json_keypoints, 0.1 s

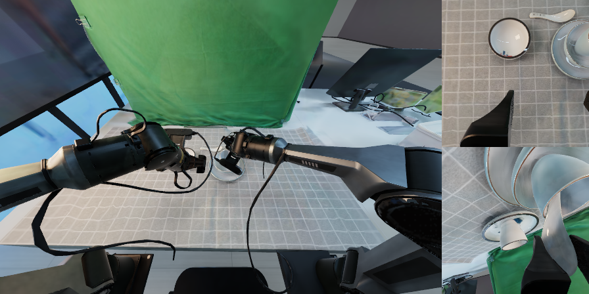R 389 -52 130, 66 -5 -75, 40 87 29, 38. L 262 136 174, 43 0 -90, -3 -100 -2, 92. Camera 23 23 527, 68 -1 -73, 1 -100 2
{"right": {"points": [310.5, -45.6, 220.0, 377.8, -77.3, 121.5, 401.1, -26.9, 138.3]}, "left": {"points": [210.9, 136.2, 282.8, 260.8, 80.4, 173.6, 264.2, 192.2, 175.3]}}

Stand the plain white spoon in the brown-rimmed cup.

{"right": {"points": [310.0, -45.8, 223.3, 381.9, -67.7, 127.4, 398.3, -31.4, 140.6]}, "left": {"points": [211.2, 136.3, 282.9, 260.8, 80.3, 173.6, 264.2, 192.5, 175.3]}}
